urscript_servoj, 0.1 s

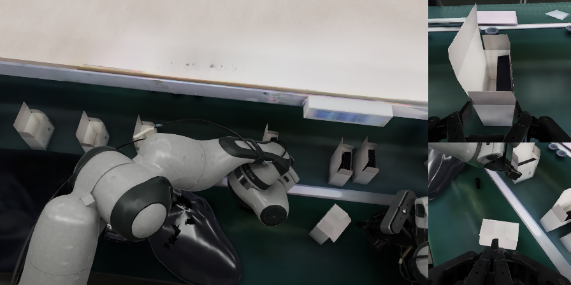R joints 32 -54 -78 -162 -27 138 -75, 352 -403 183, 29 49 -82, 86 -51 0, 0. L joints -18 47 -30 -103 110 134 -125, 582 -147 47, 76 -1 -65, -3 -100 -2, 69. Camera 47 -2 1130, 48 3 -88, 11 -99 2
servoj([0.5509, -0.9466, -1.3562, -2.8293, -0.4749, 2.4065, -1.3045]) # right
rq_move(255) # right
servoj([-0.3214, 0.8269, -0.5205, -1.7951, 1.9203, 2.3402, -2.1851]) # left
rq_move(57) # left

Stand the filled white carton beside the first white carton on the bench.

rq_move(254) # right
servoj([-0.3171, 0.8649, -0.5196, -1.7538, 1.9196, 2.3727, -2.1587]) # left
rq_move(58) # left
